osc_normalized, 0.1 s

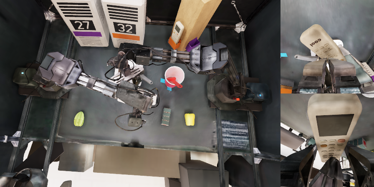R -70 40 161, -43 -10 -90, 58 -79 -19, 45. L -79 23 182, 37 25 -90, -3 97 26, 0. Camera -266 -15 873, 26 1 -97, 7 -100 1

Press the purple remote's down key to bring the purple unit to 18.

[-0.010, 0.000, 0.003, -0.003, 0.008, 0.002, 1.00, -0.019, -0.057, 0.071, -0.100, 0.023, 0.002, 1.00]
